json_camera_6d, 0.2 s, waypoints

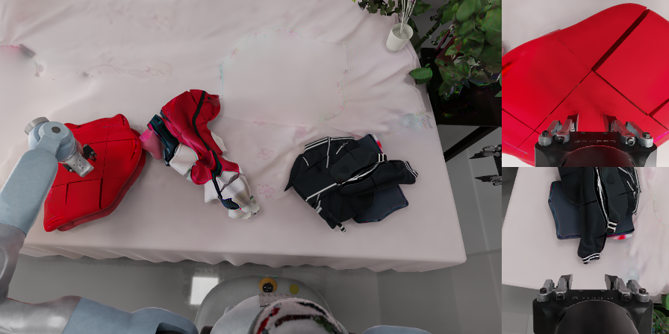R 578 2 840, -6 10 99, -23 -97 8, 49. L -531 -9 1071, -18 17 97, -69 68 -25, 37. Camera 1127, 0 -35 -94
{"right": {"position": [0.578, 0.002, 0.840], "rotation": [-0.972, 0.222, -0.083, -0.228, -0.970, 0.081], "gripper": 0.049}, "left": {"position": [-0.531, -0.009, 1.071], "rotation": [0.698, 0.716, 0.001, -0.693, 0.676, -0.249], "gripper": 0.037}}

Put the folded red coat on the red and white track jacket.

{"right": {"position": [0.578, 0.002, 0.840], "rotation": [-0.972, 0.222, -0.083, -0.229, -0.970, 0.081], "gripper": 0.050}, "left": {"position": [-0.530, -0.006, 1.074], "rotation": [0.698, 0.716, -0.004, -0.693, 0.675, -0.253], "gripper": 0.000}}
